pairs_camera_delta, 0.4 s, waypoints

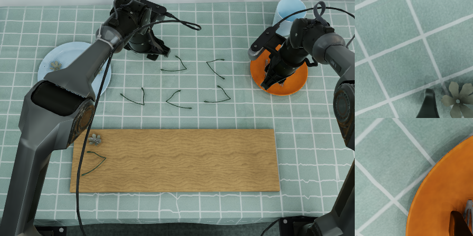R 240 -107 926, -12 25 96, 66 -70 26, 14. L -81 -172 942, 6 17 98, 91 40 -12, 44. Camera 847, 2 -34 -94

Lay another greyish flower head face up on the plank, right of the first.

R: position x=+0 y=+1 z=+0 rotation rx=-0.1 ry=-0.2 rz=-0.3 grip=+1 | L: position x=+0 y=+0 z=+2 rotation rx=+0.4 ry=+0.1 rz=-0.4 grip=+1
